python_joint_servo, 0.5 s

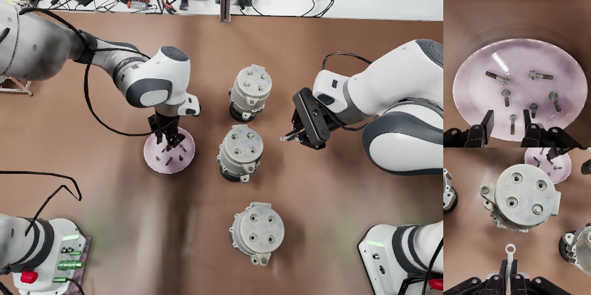R joints 62 -26 -16 -157 14 149 -78, 280 -179 230, 2 37 -93, 93 33 15, 7. L joints -5 26 -40 -125 16 122 -20, 321 210 49, -30 22 -93, -59 -81 0, 41. Camera -2 20 838, 37 -1 -93, 2 -100 2
right.servo_j([1.075, -0.446, -0.286, -2.747, 0.239, 2.601, -1.354])
right.gripper.move(0.007)
left.servo_j([-0.081, 0.460, -0.701, -2.182, 0.288, 2.129, -0.350])
left.gripper.move(0.041)

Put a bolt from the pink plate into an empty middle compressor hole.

right.gripper.move(0.000)
left.servo_j([-0.109, 0.521, -0.660, -2.144, 0.326, 2.146, -0.358])
left.gripper.move(0.028)
